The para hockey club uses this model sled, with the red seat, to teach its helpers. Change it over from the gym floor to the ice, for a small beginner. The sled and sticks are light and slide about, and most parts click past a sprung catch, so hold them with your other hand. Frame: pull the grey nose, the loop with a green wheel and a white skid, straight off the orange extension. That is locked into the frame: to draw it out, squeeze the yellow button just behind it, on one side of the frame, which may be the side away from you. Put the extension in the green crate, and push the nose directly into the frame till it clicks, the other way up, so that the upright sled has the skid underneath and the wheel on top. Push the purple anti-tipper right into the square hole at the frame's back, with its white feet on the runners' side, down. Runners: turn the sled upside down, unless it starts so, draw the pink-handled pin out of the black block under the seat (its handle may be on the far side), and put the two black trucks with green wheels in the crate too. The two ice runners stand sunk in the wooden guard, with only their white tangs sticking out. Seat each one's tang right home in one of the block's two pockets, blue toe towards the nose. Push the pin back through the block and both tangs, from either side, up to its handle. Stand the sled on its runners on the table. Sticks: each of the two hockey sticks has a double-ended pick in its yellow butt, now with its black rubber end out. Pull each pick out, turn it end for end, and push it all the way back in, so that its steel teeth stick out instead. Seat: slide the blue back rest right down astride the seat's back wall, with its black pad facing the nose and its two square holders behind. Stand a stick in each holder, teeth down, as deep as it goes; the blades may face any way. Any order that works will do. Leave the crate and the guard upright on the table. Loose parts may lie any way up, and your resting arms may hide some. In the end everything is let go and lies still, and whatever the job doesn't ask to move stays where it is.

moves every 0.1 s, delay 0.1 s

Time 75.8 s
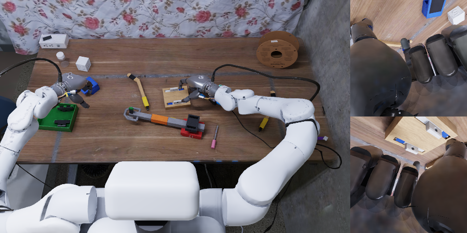C560 R507794445458591500513506401056e589696357 L407759418500600500499500600057e363720297

R496508500499503504500e499513498
R497510498498503503500
R498508499498503503500
R499508501498503503500
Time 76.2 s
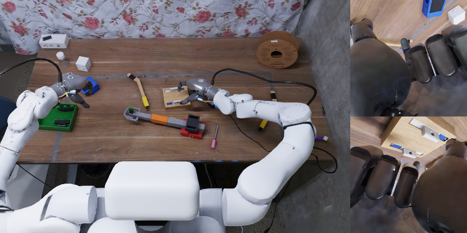C560 R506797445453588500509504400056e588701356 L407759418500600500499500600057e363720297

R498507500498503503500
R497505499499502503500
R498503499
R498501500
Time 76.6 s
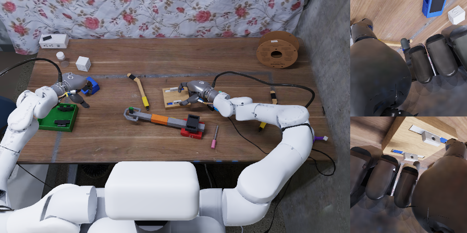C560 R506799444450587500505503400056e588703356 L407759418500600500499500600057e363721297

R498499501
R498499500
R498500500
hold
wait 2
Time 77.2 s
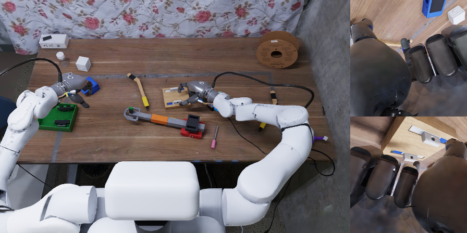C560 R505799445450587500506503400056e587704356 L407759418500600500499500600057e363721297

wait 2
R495506500500500500484
R491512500499500500484
R490514499
R495509499
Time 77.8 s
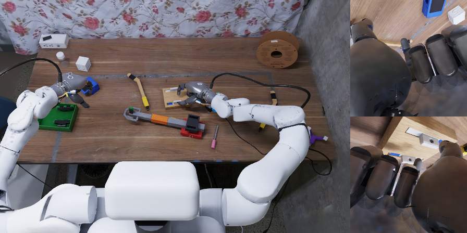C560 R502803445450586499506502400039e586705357 L407759418500600500499500600057e363721297

R496507500500500500489
R496506500500500500488
R495507499
R496507500
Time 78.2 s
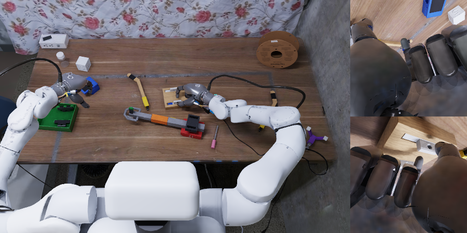C560 R501805445450586499506502400027e583708358 L407759418500600500499500600057e363721297

R496506500
R496506500
R497504500
R499502500500500500474
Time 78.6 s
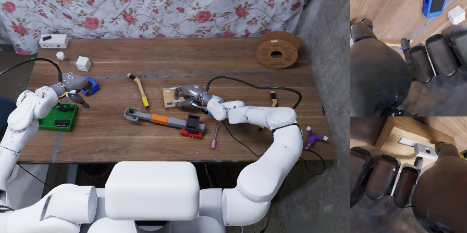C560 R499808444450586499506502400027e582709358 L407759418500600500499500600057e363721297

R500500500500500500474
hold
hold
hold
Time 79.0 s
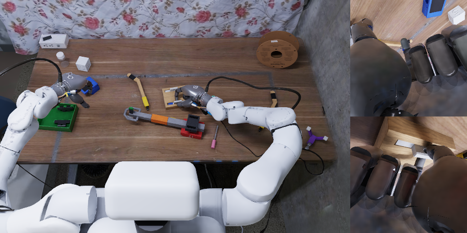C560 R499808444450586499506502400006e582708358 L407759418500600500499500600057e363721297

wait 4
R501488501
R501475501
R499468501
R499469501
R500483499
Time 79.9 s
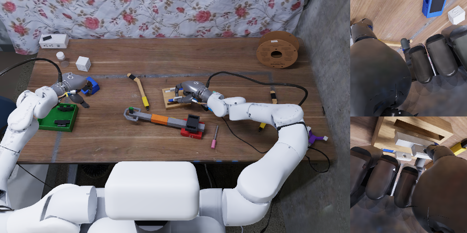C560 R499797445450587499506502400006e585703358 L407759418500600500499500600057e363721297

R500494500
hold
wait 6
R499496496494500503496 L511495497503506497500
R498491493489500506496 L521491494505511495500
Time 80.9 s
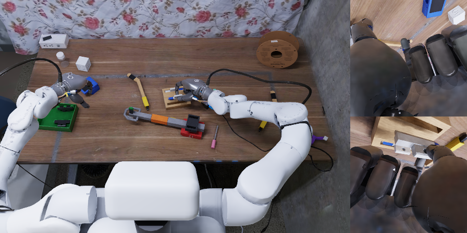C560 R499796443449586495506498400006e587701357 L409758418501600502502498600057e364721297

R499483495487501509496 L527489491507514494500
R499481495485502510496 L530489491508515493500
R500487499491502506496 L518494494504509495500
R499487499491501506496 L517494494504509495500
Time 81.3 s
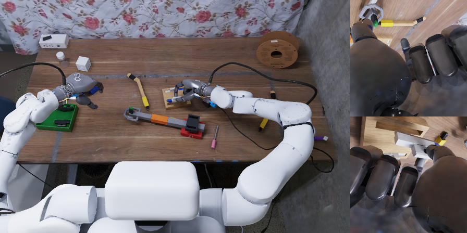C560 R498791440440577481506480402006e589700356 L419754415510599510520489597057e364723296

R498485494486501508496 L526489492507514494500
R500488498492501506496 L519492494504509496500
R500488498492501506496 L519493496504509495500
R498486493486501508496 L527489493507514493500
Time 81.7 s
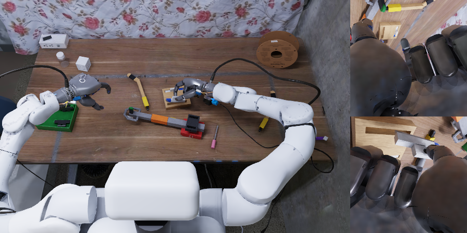C560 R497787437433567469508464407006e589699356 L428751412519597515534479592057e365724297

R500489498491501506496 L519493495504510495500
R500489498491501506496 L519493496504509496500
R499487493486501508496 L527489493507513494500
R500490497491502505496 L520492495505510496500
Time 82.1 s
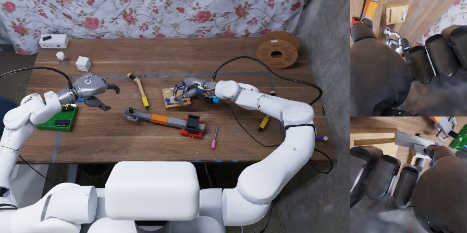C560 R496782433426553457512448415006e589700356 L438747409530594519547468582057e366725301

R500490498491502506496 L519492496505510495496
R498487493486501509496 L527488494507514493500
R499491497491501506496 L520492495504509495500
R499491497491501505496 L520491496505509496500
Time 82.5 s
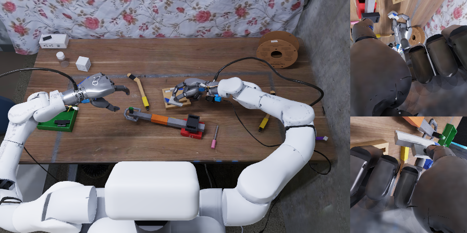C560 R496778431422540452515438423006e590700356 L446744407539590520556459572056e367727307

R497486492486501508496 L528488494507514494500
R498490496491501505496 L521491496505510495500
R499491497491501506496 L520490497505510495500
R498487493486501508496e500508498 L528488493507514493500
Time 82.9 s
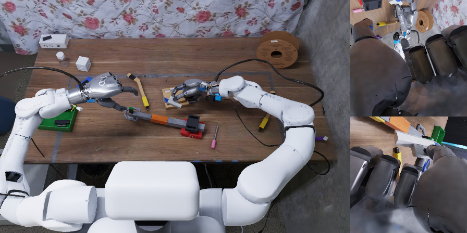C560 R495774428418524447521428434006e589701355 L455741404548585520564450559056e371730315

R499492496490501505496 L521490496505510495500
R499490497490501506496 L521488496505510495500
R499486494486501509496 L527487494507513494500e513501528
R499492496491501506496 L522489496504510495500e506496520
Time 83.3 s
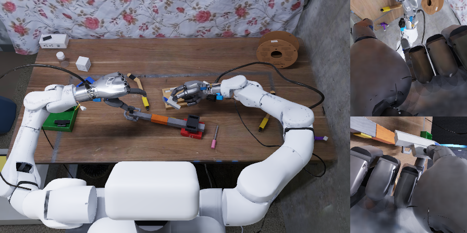C560 R494769425416505445529419449006e589703355 L465737401558579519568440542056e376733324

R498492495490501505496 L521489496505510495500
R497487493486501508496 L527489493507514494500
R498491496491501506496 L522488494504510494500e511497521
R498492495491501505496 L522497500503506496500e507497514
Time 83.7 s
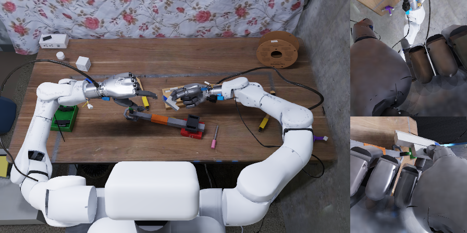C560 R493766422416490447535415460006e589704355 L474733399566573514569433527056e383734333

R497488492486501508496 L527512501503506498500
R498490495490501506496 L523507498501505497500
R499492495490501506496 L510498499500502497500e498495503
R498486492485501508496 L501498501e488488500
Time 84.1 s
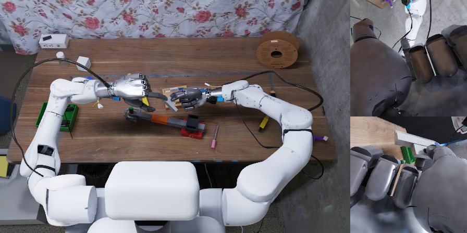C560 R492762419417473451543414474006e589705355 L482736400569571513568430522056e386734337

R498486490483501509496 L499502499
R498485490483501510496
R497485490483501510496
R497486490483501510496 Le488486500
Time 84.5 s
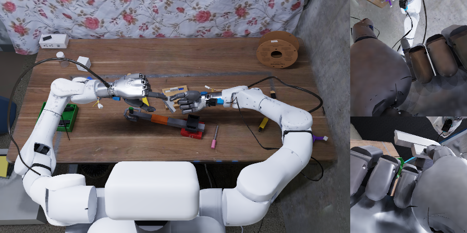C560 R491756415422451461555416496006e590706354 L482736399569572512569431522056e383731338

R498485490483501510496 Le485482500
R498486490484501509496 L499502499
R499492494491501505496
R499493495492500505496
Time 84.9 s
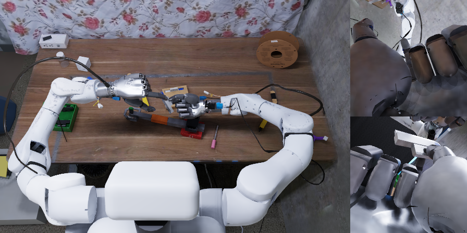C560 R490751411428435474564424512006e591708352 L482736399568572512569431522056e380728338

R499491495491501505496 Le489485500
R499492494491501505496e504506494 Le488483500
R500494496493500504496e503507494 L499503500
R500494497494500504496
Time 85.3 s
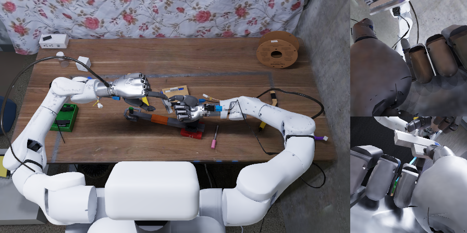C560 R489748408433428483569431521006e592709351 L482736399568572512569431522056e378725338

R499493498494501504496
R499494496493501504496 Le492488500
R500495496494500503496 Le492487500
R500498498497500501496
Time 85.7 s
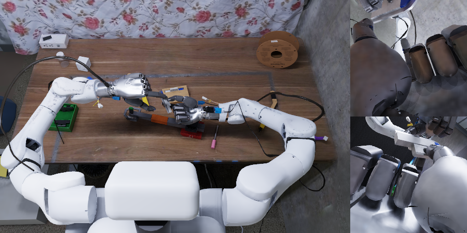C560 R489745407437423490573436526006e593710349 L481736400568572513569431522056e378723338

hold
hold
hold
hold
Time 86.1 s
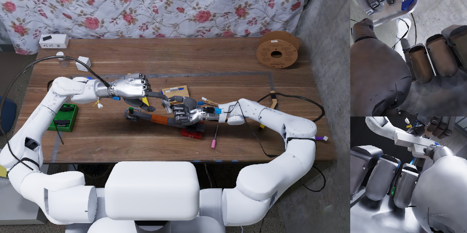C560 R489745407437423490573437526006e593710349 L481736399569572512569431522056e377722338

hold
hold
hold
hold
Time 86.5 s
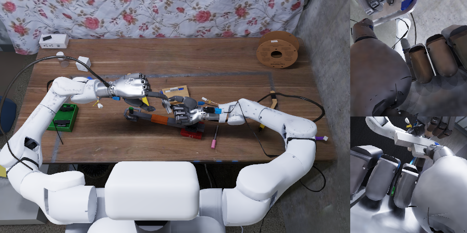C560 R489745407437423490573437526006e593710349 L481736400569572513569431522056e377722339

L506505500500500500485
L510510501500501500485
L511512500500502500495
L507508501
L506505501500501499489
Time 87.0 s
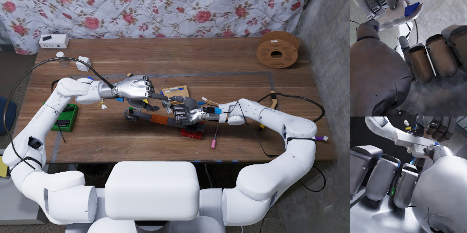C560 R489745407437423490573437526006e593710349 L485740400569572512569430521040e379723340

L505506501500501500489e501496504
L506506500e500495504
L505507501
L505507500
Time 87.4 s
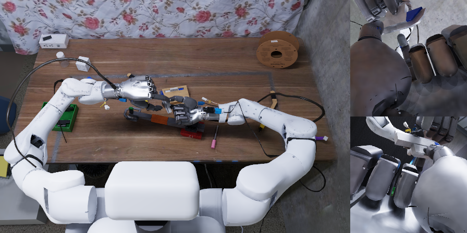C560 R489745407437423490573437526006e593710349 L487742400569572511569430520029e380723341

L505506501
L503504501
L502502500500501499471
L501502500500500499471
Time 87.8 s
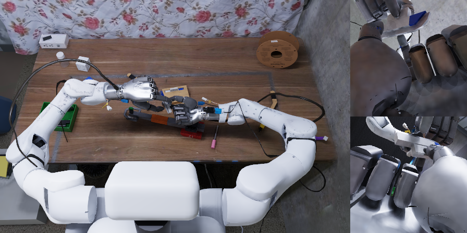C560 R489745407437423490573437526006e593710349 L488743400569571511569430519009e381724342

L501501500499500500493
L500501500500500500493
L500501500500500500493
hold
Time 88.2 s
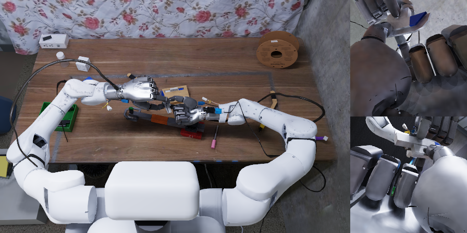C560 R489745407437423491573437526006e593710349 L488743400570571511568430520009e381724342

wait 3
R500500500500500500528
R500500500500500501528
R500500500500500501517
hold
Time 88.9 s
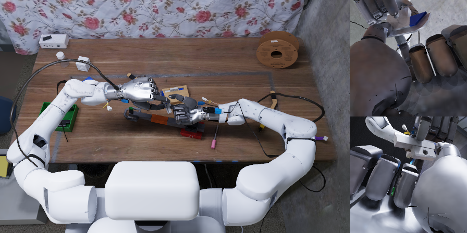C560 R489745407437423491573437527028e593711349 L488743401569571511569430520009e381724342

hold
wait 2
R510511502
R519522503
R517524502
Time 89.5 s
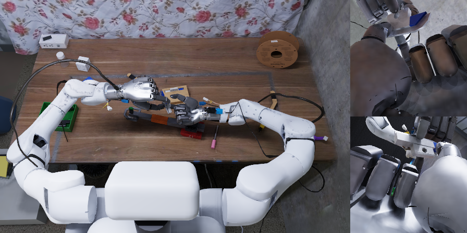C560 R493748408438422490574438526028e592711349 L488743401570571511568430520009e381724342

R522518502505498495500
R530512504510496492500
R524507507508499493500
R524504506509498493500 L498502503496495501493
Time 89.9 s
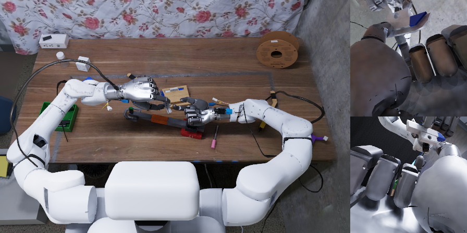C560 R502754410432429481568430522028e591711350 L488743401570571511568430520009e380724341

R530504503512496490500 L496504506491490502493
R536503508515496489500e506491499 L493509507489487503493
R536501508515496489500e505492499 L493510507488486503493
R535501509515496489500 L494511506487486503493
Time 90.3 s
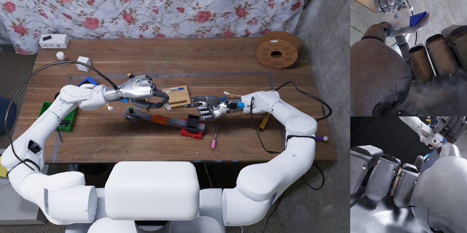C560 R515756411425445464555417511028e593707351 L486744405566574512564436542009e376724335

R536500508515496489500 L494511506487486503493
R536501508515496489500 L498513505488486504493e486493482
R536503506515496489500 L503514505488486504493
R536502506515496489507 L510518503487487503493
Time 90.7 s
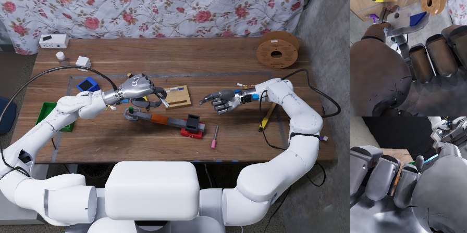C560 R529757413421467449542409495029e594703351 L485748409561579512554448566009e371723328

R536502506514496489507 L515520504487487502493
R536502507514496489510 L521523504487486502493
R536502506514496490508 L527523503487486502493
R522501503508497494500 L519513498492493500493
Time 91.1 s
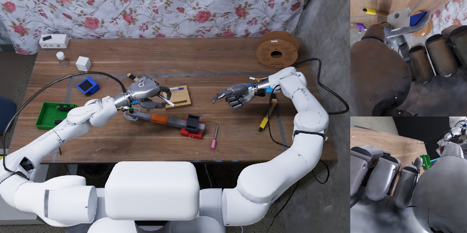C560 R543758416421491439528407477041e595698351 L492757413555583509539464585009e373727325

R520502502506497494507 L520512498493495500493
R522503503509496493507 L524519505491491501493
R523501504509497493500 L528519501491491500493
R522502503508497493507 L529518500492492500493
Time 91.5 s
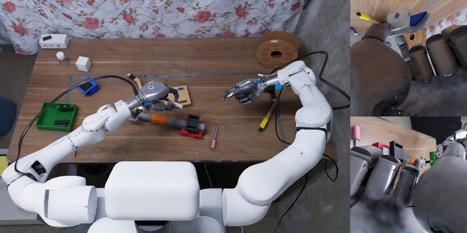C560 R552759417423505436521408468047e596694351 L500764415554584506529475592009e380735327

R523502503509497493507 L529520502492492501493
R525501504510498493500 L532521502491492501493
R515501502506499496500 L521511501495495500493
R513500501504499496505 L521511501495495500493
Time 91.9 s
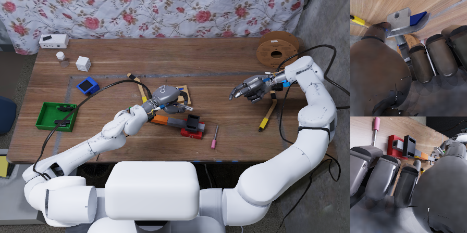C560 R559759418427519435515411457053e597692350 L510772416552585503519485597009e390744329

R514502501505498496505 L522517506493492501493
R515500503506499496500 L526518502493493501493
R512501502504499496500 L521513502495495501493
R506500501 L515512501496497500493
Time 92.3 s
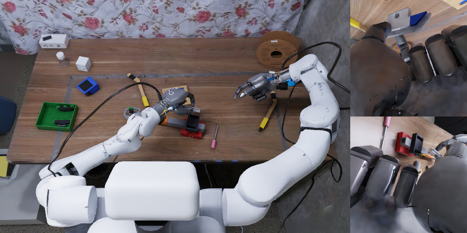C560 R564760419430528434511413452057e597691350 L518778418550587501509494599009e399748331

L509511502498497500493
L505511502
L505510500498499500493
L504509499
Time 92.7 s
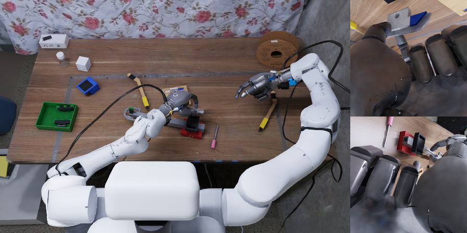C560 R565760419430528434510413451057e598691350 L521783419550587500506496600009e404750332

L504507500499499500493
L503507500
L503507500499499500493
L503506500
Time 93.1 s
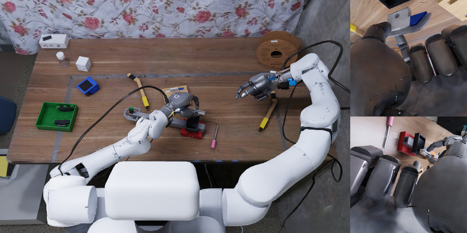C560 R565760419430528434510413452057e598691350 L522785419550587500505497600009e406751332

L502503500
hold
hold
hold
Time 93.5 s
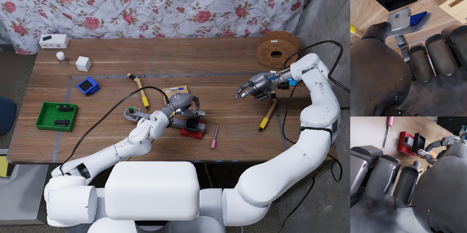C560 R565760419430528434510413452057e598691350 L522786419550587500505498600009e406751331

L499502497
L498503495
L497505494499500501493
L496504495
L497505497
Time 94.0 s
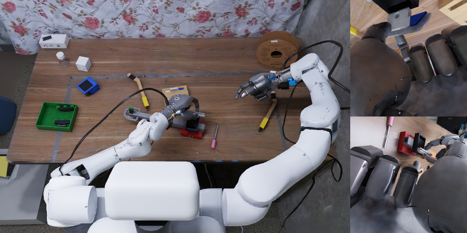C560 R565760419430528434510413452057e598691350 L521788417550587499505498600009e406752330

L498506499
L499508499
L499509499
L500506499
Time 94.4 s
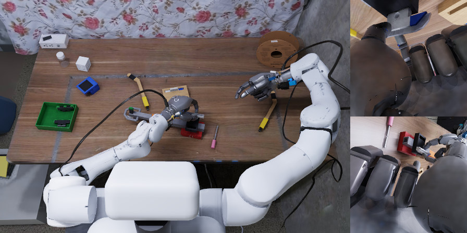C560 R565760419430528434510413452057e598691350 L521790417549587500505498600009e406752330

L500506499
L501506500
L500506499
L500506499
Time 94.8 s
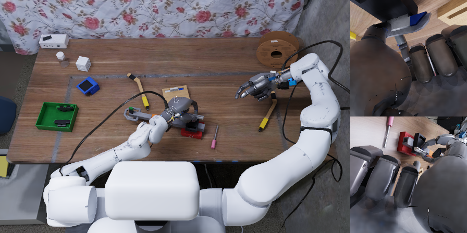C560 R565760419430528434510413452057e598691350 L521792417549587500504498600009e406752329

L501507499
L500505499
L500505498
L499505498
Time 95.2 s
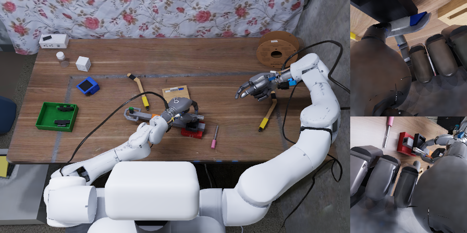C560 R565760419430528434510413452057e598690350 L521793417550587500505497600008e406752329

L499505498
L500500500500500500493
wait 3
R489506507506499498500 L500501500500500500522
R479512514511498496500 L500501500500500500522
R472513514512496496500 L500501499500500500515
R472514515512496495500
R478512512510497496500
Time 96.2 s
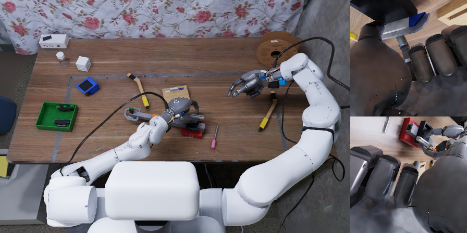C560 R555766426435544438506422437057e598689349 L521793417550587500504497600027e406752329

R477511512510497496500 L492488500
R474514515512497495500 L484477500
R476512512510497496500 L482476503
R476512511509497496500 L476480503500499502500
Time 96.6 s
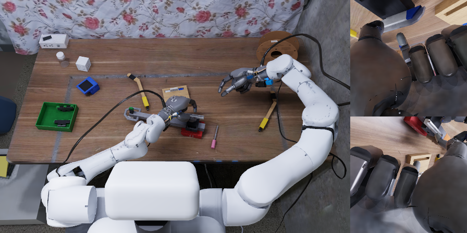C560 R546771432440557444505433426057e597688350 L517787417550587500505497600027e401751329

R476514513511497495500 L470483501500499504500
R475512512510496496500 L470483503501499503500
R477511511509497496500 L469486503500499503506
R478513512510498496500 L464490502500499505506
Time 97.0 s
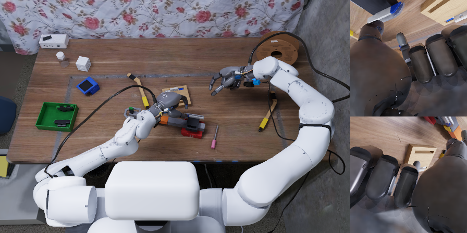C560 R537775438446569452503445417057e596688352 L506781417546589500504498600029e393746328

R477514511510497496500 L461491503500499506500
R485509506506498497500 L475493502500499503500
R484510506505498497496 L475493502501499503505
R482513511508498496500 L469493500500500504505
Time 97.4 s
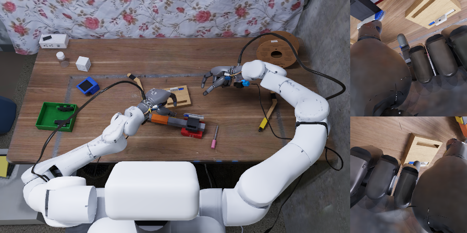C560 R531780443451577459503455411057e593689354 L494778417541591500504498600034e385741326

R476514512510497496500 L462491502500499505500
R484510506506498497500 L474493503501499504500
R485510506506498497500 L475493502501500504500
R482513512509498496500 L469493500500500504500
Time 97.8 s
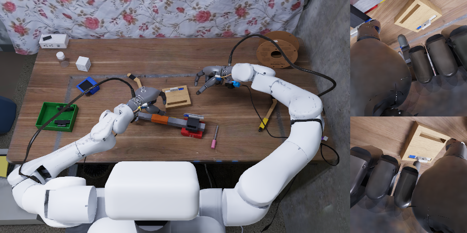C560 R523783448456584468504466406055e590690357 L483776417535594500504499600035e378735324

R476515511509497496500 L461491503500499505500
R484511505505498498500 L474493502500499504500
R485511507506499497500e494509504 L474493502501499504507
R483512512509499496500 L469493500500499504507
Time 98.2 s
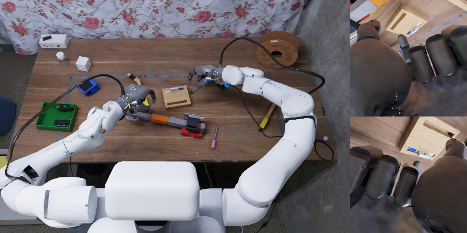C560 R517788452462589477504477403055e586692360 L471773417530595500503499600039e371727321

R474512512510497496500 L462491502500499505500
R482508507506498498500 L475492502501500504500
R484509508506498497500 L474493503501499504505
R483512514509498496500 L469493500500499504505
